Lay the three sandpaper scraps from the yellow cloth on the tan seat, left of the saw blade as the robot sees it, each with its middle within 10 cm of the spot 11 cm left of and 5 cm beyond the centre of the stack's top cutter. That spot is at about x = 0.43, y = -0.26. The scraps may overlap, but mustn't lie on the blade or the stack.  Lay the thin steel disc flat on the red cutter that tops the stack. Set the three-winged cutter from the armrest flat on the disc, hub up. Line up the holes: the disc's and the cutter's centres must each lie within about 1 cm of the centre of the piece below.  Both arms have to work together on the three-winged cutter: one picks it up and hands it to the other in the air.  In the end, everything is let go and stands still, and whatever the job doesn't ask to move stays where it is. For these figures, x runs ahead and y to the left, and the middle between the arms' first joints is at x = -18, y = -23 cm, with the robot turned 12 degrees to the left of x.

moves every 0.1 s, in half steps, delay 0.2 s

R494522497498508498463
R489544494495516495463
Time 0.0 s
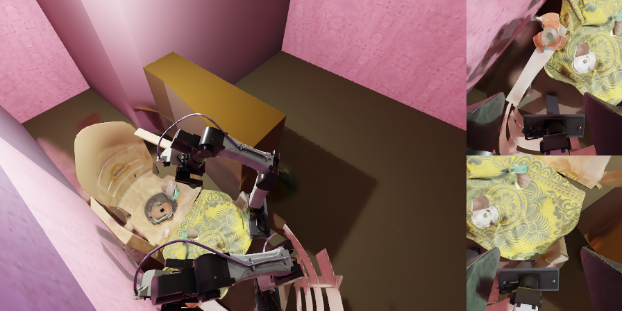C555 R461699367452588500497498600087 L465698270451587500496498600087

R485562491493526493479
R486568487491530494500
R490562488491532494500
R492560488491534494500
R486562487492536497500
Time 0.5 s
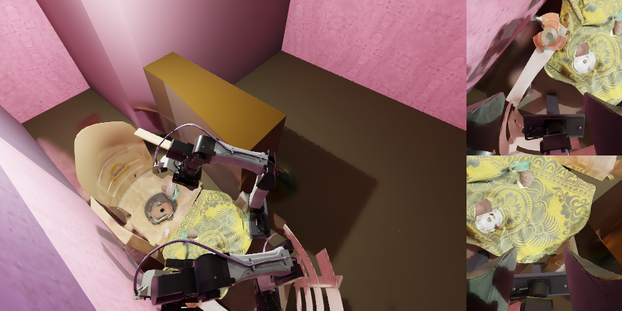C555 R458713366459591500509504600051 L465698270451587500496498600087

R486560487492534497500
R486564487493536495500
R482570489491536494500
R484570489491534492500
R484576489492536488500
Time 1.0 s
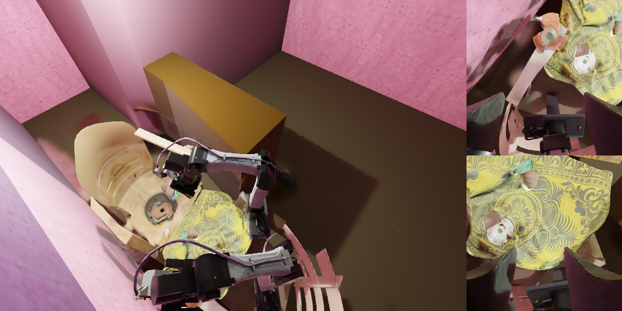C555 R455726364462593503527508596051 L465698270451587500496498600087

R480576488492536490500
R480572488494534491500
R484576489492536490500
R480578488492536490500
R484574489494534491500
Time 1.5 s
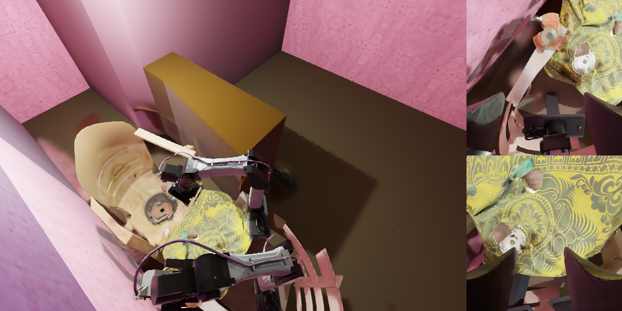C555 R451744361470595504548512587051 L465698270451587500496498600087

R482576487494534491500
R480576486494536491500
R482574489494534491500
R484576487492534490500
R482578487492536490500
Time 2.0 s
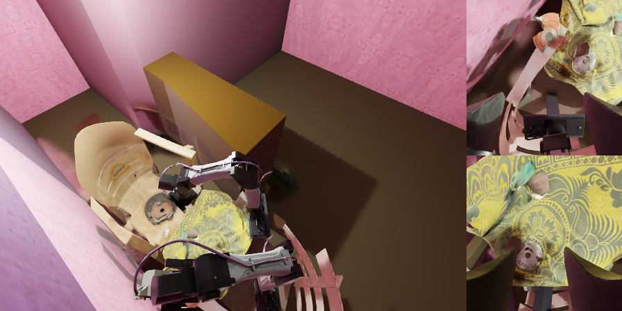C555 R447758360477597503564512576051 L465698270451587500496498600087

R483574485492534490500
R483578483492534490500
R481578482490534490500
R483574481490532490500
R482574478490534490500
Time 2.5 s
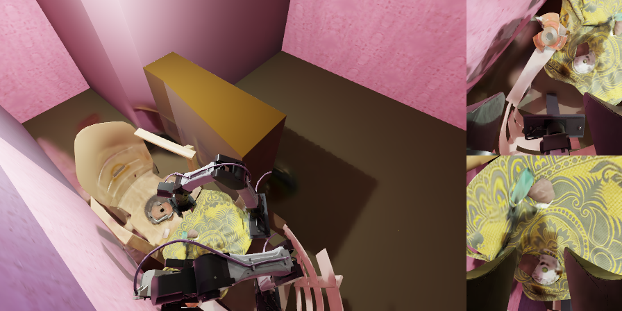C555 R444775358485599502579511561051 L465698270451587500496498600087

R475574479489534494500
R471570480489532494500
R469570480489534494500
R461564481489534496500
R457558482490532500500
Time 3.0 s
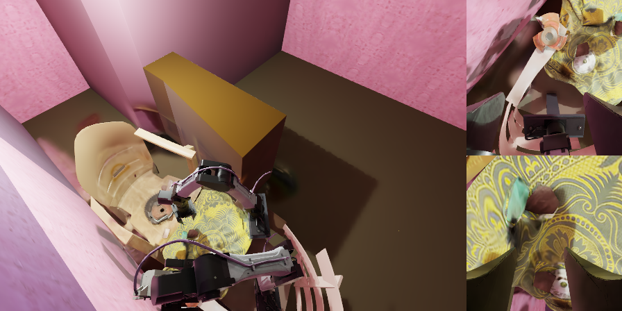C555 R443792356495600499590505544051 L465698270451587500496498600087

R460536485493524503500
R464528487494520501500
R461524489495518503500
R463528489495518503500
R472526489496516501500
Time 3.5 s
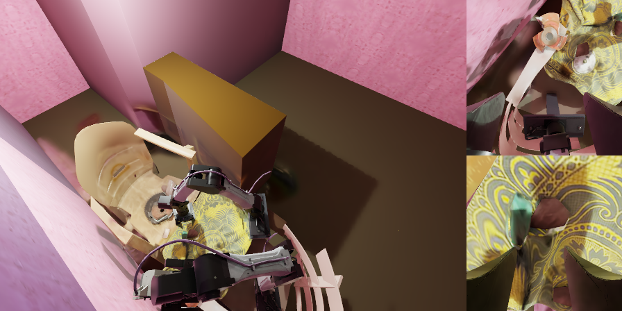C555 R440804354499600495596503528051 L465698270451587500496498600087

R471520491496514501500
R469514490495510503500
R469512492495510505500
R469514492497510506500
R473514493497510504500
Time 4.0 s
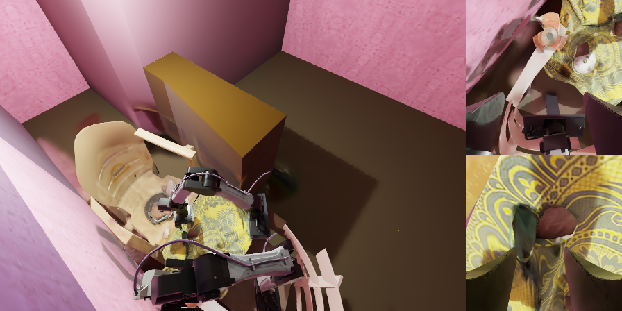C555 R439809353501600493598501520051 L465698270451587500496498600087

R473512493497508504500
R474506495497506504500
R474500495499504506500
R474498495499502506500
R476498496
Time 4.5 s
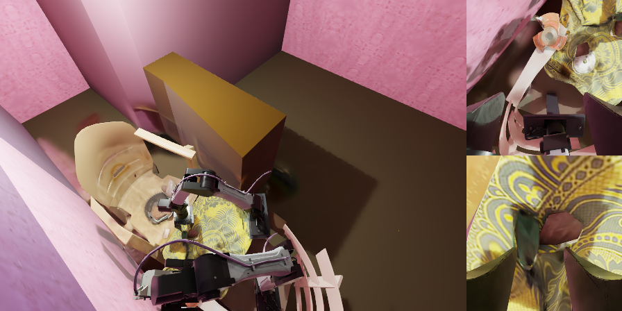C555 R438812353501600492599500517051 L465698270451587500496498600087

R476498498
R482498497
R491500496
R496500497
hold
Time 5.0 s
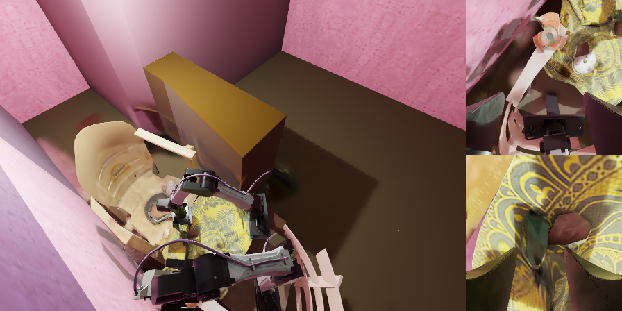C555 R435811353499600492599502516051 L465698270451587500496498600087

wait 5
R500512490500498498500
R499522482501496496500
R500528478501496494500
R501524482501496494500
R500516488
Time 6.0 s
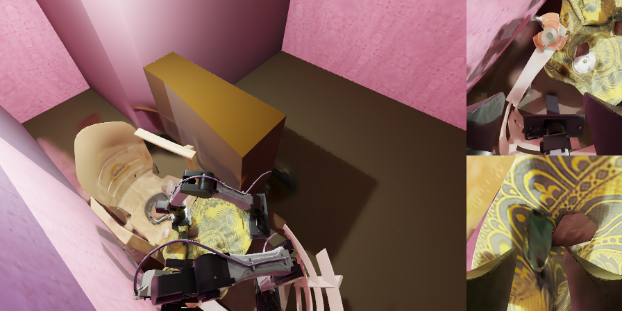C555 R434814350500600492598501518051 L465698270451587500496498600087

R499510492
R503506496
R504502499
R504500501
hold
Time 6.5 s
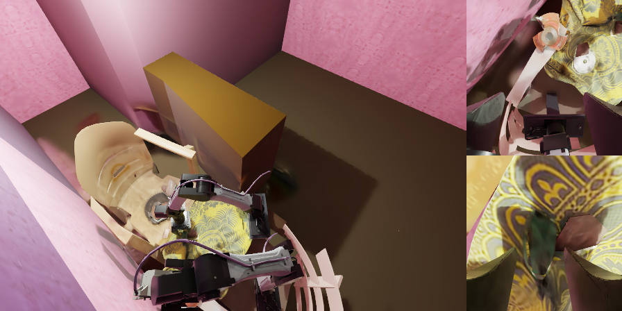C555 R434817348501600492598500519051 L465698270451587500496498600087

R504506499500498498500
R505510495
R507514493501496496500
R508514491
R505508495
R504504499
R504502501
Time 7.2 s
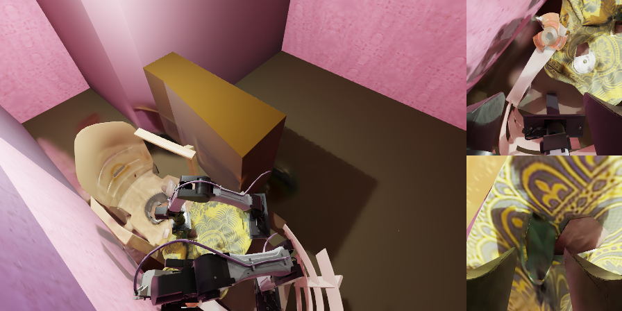C555 R435819346503600492598499520051 L465698270451587500496498600087

R504502501
R504502499
R504502499
R504502501
R504502501
R504502501
R502502500
R502502500
hold
R502502500502500500460
R502502500502500500460
R506502501500500498477
R506502503500500498483
R504502503500500498483
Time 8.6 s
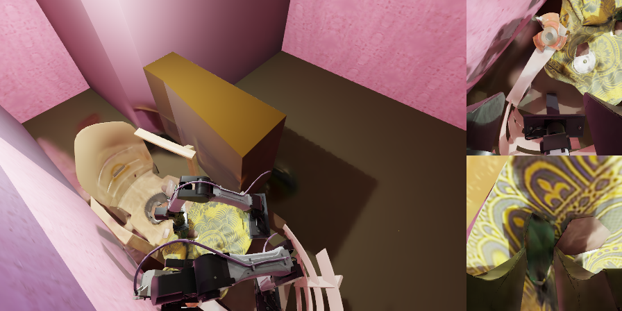C555 R434819346502600492598499521028 L465698270451587500496498600087

R504502503500500498483
R504502503
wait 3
R500486510502502502490
R496470520501506504490
R473460527504496513490
R448448531506484521490
R417446530509470528490
R392446525510462534490
R383452519510456536490
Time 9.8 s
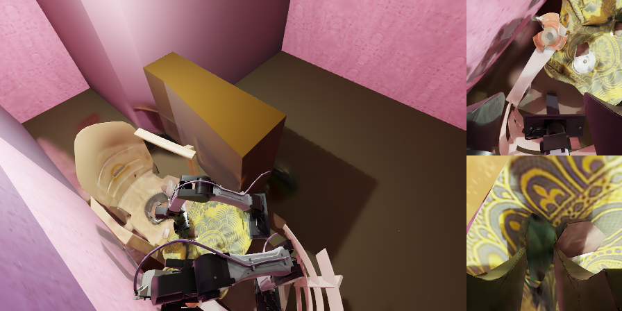C555 R434818348502600493597499525028 L465698270451587500496498600087

R397468516511454530490
R412484514514454525490
R418492513514452523490
R417488511514452523490
R413484508514450525490
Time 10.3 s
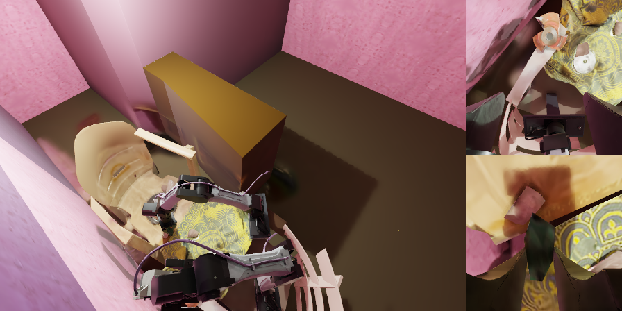C555 R413814351483598497584516552028 L465698270451587500496498600087

R412480504514450525490
R412482504514450525490
R412482502514450525490
R412484502512448525490
R439482499509462518490
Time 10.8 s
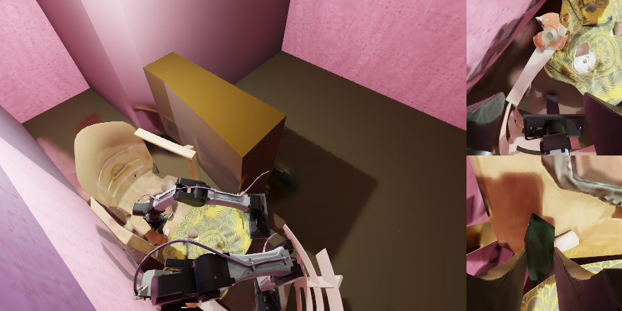C555 R396814353469595498562522576028 L465698270451587500496498600087

R448494495505470517490
R452504493501476514490
R451510491501478514490
R461504489500482512490
R470500488498488510490
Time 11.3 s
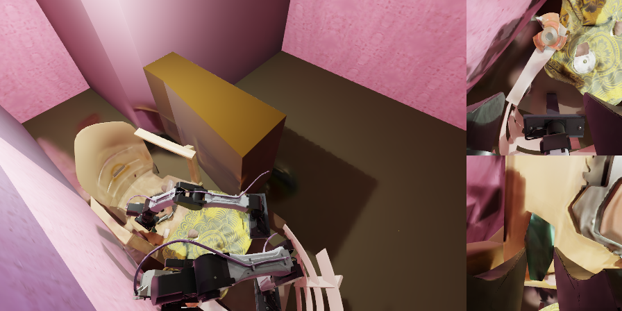C555 R388817354463593498546521586028 L465698270451587500496498600087

R470494486496492509490
R474494487495494507490
R478496486495494507490
R478496486495496507490
R476494485495496507490
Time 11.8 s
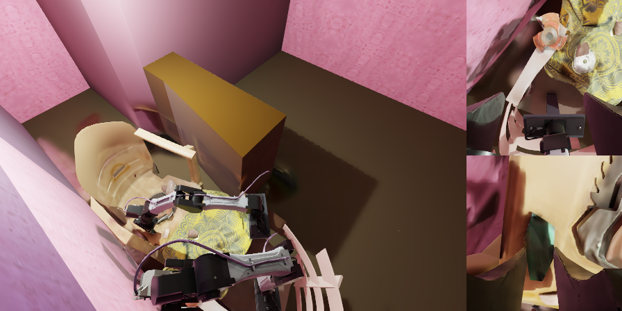C555 R385822354461592497541520589028 L465698270451587500496498600087

R474492485494496509490
R476490485496496509490
R482490487495496507490
R482490487495496507490
R484490487495496507490
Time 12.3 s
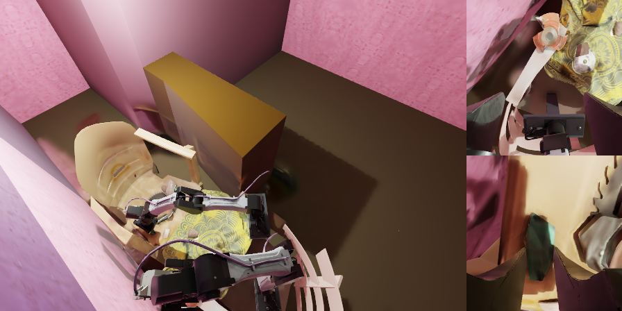C555 R384824354461592497541520589028 L465698270451587500496498600087

R486490487495496505490
R486490487495496505490
R488490488495498505490
R492490488
R494492491
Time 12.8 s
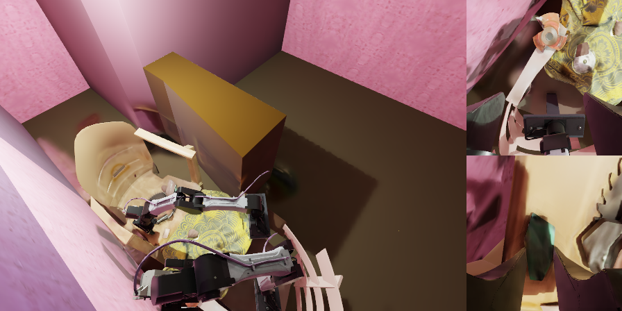C555 R383824354459591496540522589028 L465698270451587500496498600087

R498494498
R500494500
R500494500
R500494500
R500496500
R500496500
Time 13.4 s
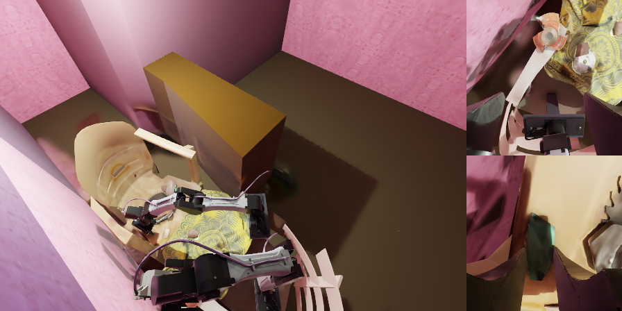C555 R382823352458591494538524589028 L465698270451587500496498600087

R500496500500500500540
R500496500500500500540
R502498502502500498530
R503498505
R503498507
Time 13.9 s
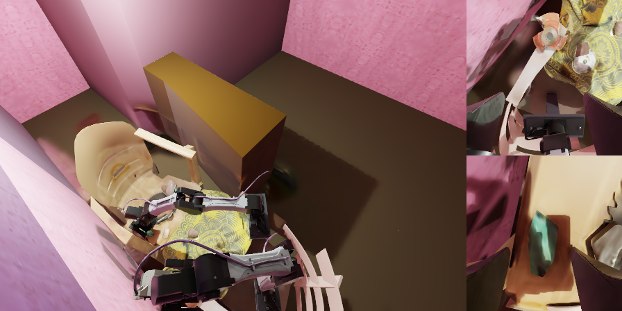C555 R382823352458590493538525589067 L465698270451587500496498600087

R503498507
R503498507
R497482506502500502500
R491466506501500506500
R515442507502492513500
R531416508502482521500
R550408507504474523500
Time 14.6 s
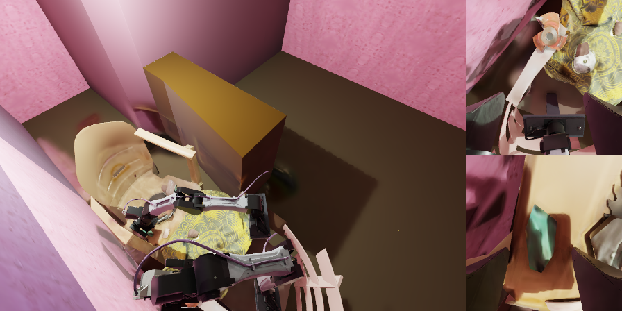C555 R384823352458590493537524590068 L465698270451587500496498600087

R548412507504470523500
R558430503503466519500
R544456504502474513500
R548466507501474514500
R550464507503472519500
